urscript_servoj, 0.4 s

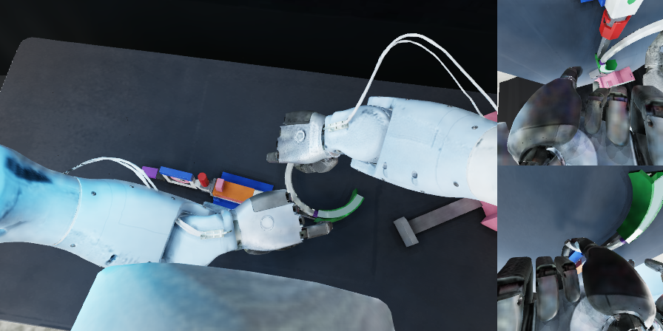R joints 115 -17 -65 81 -102 -28 15, 461 -86 55, 14 -1 -99, -44 -90 -5, 10, tips -48 -84 193, -46 -99 194, -27 -76 98, -7 -80 92, 11 -87 83. L joints 102 -16 -50 103 -123 -36 -32, 324 -109 88, 21 -50 -84, 44 -72 54, 39, tips -50 73 198, -49 120 198, -22 76 100, -3 78 94, 16 85 83. Camera 201 -15 773, 33 2 -94, 5 -100 0
servoj([2.0147, -0.2902, -1.1261, 1.4090, -1.7863, -0.4837, 0.2575]) # right
rq_move(229) # right
set_thumb([-0.048, -0.084, 0.193]) # right
set_index([-0.046, -0.099, 0.194]) # right
set_middle([-0.027, -0.076, 0.098]) # right
set_ring([-0.007, -0.080, 0.092]) # right
set_little([0.011, -0.087, 0.083]) # right
servoj([1.7732, -0.2824, -0.8789, 1.7899, -2.1412, -0.6364, -0.5531]) # left
rq_move(153) # left
set_thumb([-0.050, 0.073, 0.198]) # left
set_index([-0.049, 0.120, 0.198]) # left
set_middle([-0.022, 0.076, 0.100]) # left
set_ring([-0.003, 0.078, 0.094]) # left
set_little([0.016, 0.085, 0.083]) # left

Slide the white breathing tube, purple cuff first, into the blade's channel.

servoj([2.0136, -0.2851, -1.1276, 1.4016, -1.8005, -0.5019, 0.2774]) # right
rq_move(255) # right
rq_move(147) # left
